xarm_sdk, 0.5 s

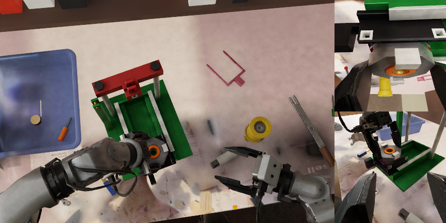R 203 -106 128, 40 89 -22, 91 -41 0, 56. L 252 42 64, 15 -48 -87, 97 26 3, 62. Camera 107 22 899, 27 -3 -96, -9 -100 0
right.set_servo_cartesian([203.0, -105.7, 128.0, -179.5, -77.4, 65.2])
right.set_gripper_position(595)
left.set_servo_cartesian([251.9, 42.0, 64.0, 178.3, 29.9, 104.0])
left.set_gripper_position(661)

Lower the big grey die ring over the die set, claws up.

right.set_servo_cartesian([202.8, -105.7, 127.8, -179.3, -77.4, 65.0])
right.set_gripper_position(612)
left.set_servo_cartesian([251.8, 42.0, 63.2, 178.3, 29.9, 104.1])
left.set_gripper_position(794)
